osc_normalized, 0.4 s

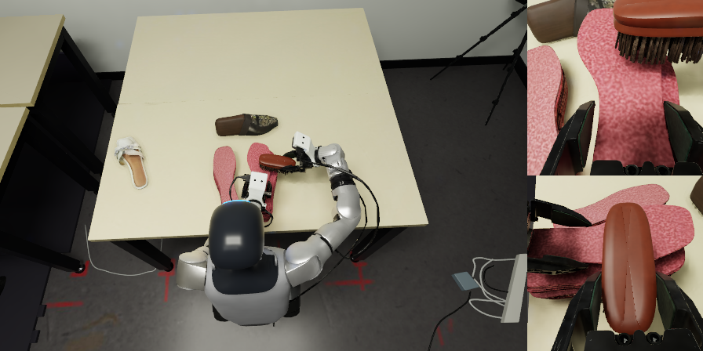R 352 -124 158, 18 84 -51, 97 -23 -3, 43. L 309 -41 113, 88 -15 -45, -21 -97 -8, 59. Camera -139 -43 1031, 46 -1 -89, -5 -100 -1

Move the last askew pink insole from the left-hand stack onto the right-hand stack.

[-0.007, 0.048, -0.012, 0.016, -0.006, 0.052, 1.00, -0.033, -0.068, -0.018, 0.033, 0.019, -0.015, -0.09]
